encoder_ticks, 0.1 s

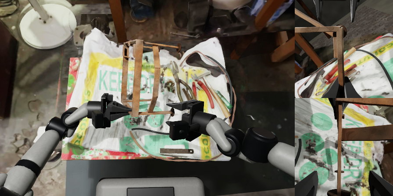R joints -29 76 -62 -131 -3 -1 -11, 366 -59 232, 41 73 -54, 81 -3 58, 53. L joints -13 37 -33 -71 20 -66 -65, 391 62 189, -4 -100 -5, -82 7 -57, 4. Camera 183 13 833, 37 -1 -93, -2 -100 0
1716,2907,1342,557,2011,2040,1923,53,1905,2470,1669,1235,2280,1298,1308,4

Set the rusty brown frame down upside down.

1716,2883,1341,560,2017,2063,1910,53,1905,2470,1669,1235,2281,1298,1308,0
